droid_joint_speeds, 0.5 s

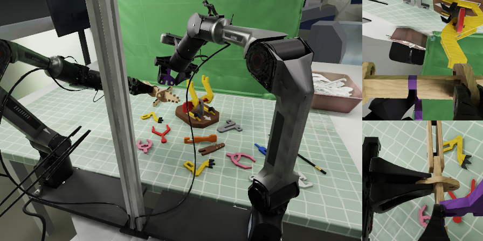R joints 44 96 -89 15 53 5, 287 45 236, 24 53 -81, 60 -74 -30, 57. L joints -8 67 -27 78 -40 106, 278 117 191, 59 -72 -37, 69 69 -23, 8. Camera -390 -207 531, 81 25 -54, 29 -96 0

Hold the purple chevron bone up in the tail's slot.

[0.04, -0.03, 0.11, 0.02, -0.09, 0.04, 0.84, 0.00, 0.00, 0.00, 0.00, 0.00, 0.00, 1.00]
